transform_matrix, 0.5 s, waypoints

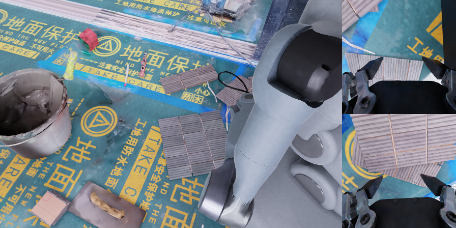R 266 -302 51, 4 9 -100, 100 8 5, 101. L 134 43 53, 1 -13 -99, -95 29 -5, 101. Camera -135 568 1054, 46 -31 -83, -56 -83 0
right matrix: -0.086 0.996 0.038 0.266 0.993 0.083 0.088 -0.302 0.084 0.045 -0.995 0.051; gripper: 0.101
left matrix: -0.298 -0.955 0.010 0.134 -0.947 0.294 -0.126 0.043 0.117 -0.047 -0.992 0.053; gripper: 0.101

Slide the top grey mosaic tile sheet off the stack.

right matrix: -0.149 0.989 0.000 0.265 0.988 0.149 0.049 -0.302 0.048 0.008 -0.999 0.032
left matrix: -0.368 -0.930 -0.021 0.135 -0.926 0.368 -0.082 0.043 0.084 -0.011 -0.996 0.029
